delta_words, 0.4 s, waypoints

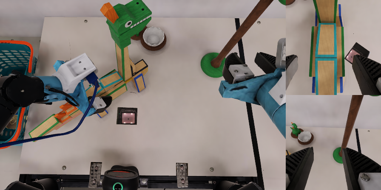R 210 368 181, -4 56 83, 100 0 4, 43. L -132 552 187, 46 83 32, 57 0 -82, 85. Camera 690, 0 96 28, 100 0 0

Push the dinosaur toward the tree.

R right 11 down 1 near 3 cw 2 open 1 L down 1 tipaway 0 open 1
